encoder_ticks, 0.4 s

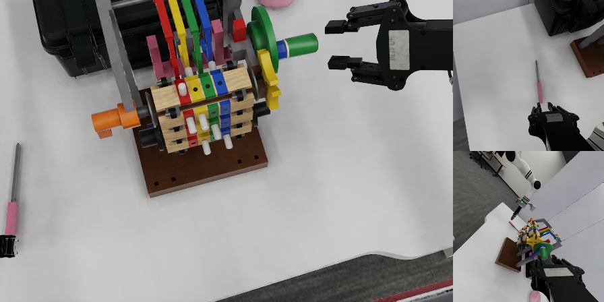R joints 8 86 -108 -76 -53 -51 29, 383 -134 261, 45 82 -37, 64 0 77, 35. L joints -19 -112 80 76 -23 -83 19, 329 309 62, 16 -6 -99, -28 -96 1, 26. Camera 110 69 822, 32 -9 -94, -27 -96 0
2134,3031,815,1188,1450,1471,2376,35,1835,769,2961,2918,1784,1103,2268,26

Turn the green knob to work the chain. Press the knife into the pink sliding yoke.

2134,3031,815,1188,1450,1471,2376,36,1834,765,2953,2907,1788,1112,2250,25
